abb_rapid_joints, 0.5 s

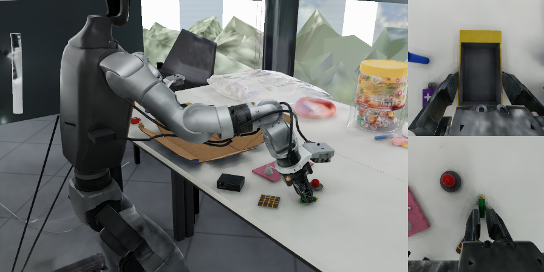R joints -36 -58 -10 35 28 72 21, 282 -415 13, 42 -14 -90, -34 -94 -1, 11. L joints -37 53 -8 10 -66 67 15, 350 257 19, 55 -2 -83, -3 -100 1, 70. Camera -351 -951 479, 52 77 -37, 83 -56 -1
T_ROB_R: MoveAbsJ [-36.0,-58.1,-10.2,35.3,28.0,71.9,21.3], vmax, fine, tool0;
T_ROB_R: g_MoveTo 10.6;
T_ROB_L: MoveAbsJ [-36.8,53.2,-7.9,10.0,-66.4,67.2,15.4], vmax, fine, tool0;
T_ROB_L: g_MoveTo 69.9;

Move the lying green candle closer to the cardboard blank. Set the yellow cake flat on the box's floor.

T_ROB_R: MoveAbsJ [-36.2,-57.9,-10.3,35.3,28.0,71.8,21.1], vmax, fine, tool0;
T_ROB_R: g_MoveTo 0.0;
T_ROB_L: MoveAbsJ [-36.9,53.2,-7.9,10.0,-66.2,67.2,15.2], vmax, fine, tool0;
T_ROB_L: g_MoveTo 57.3;
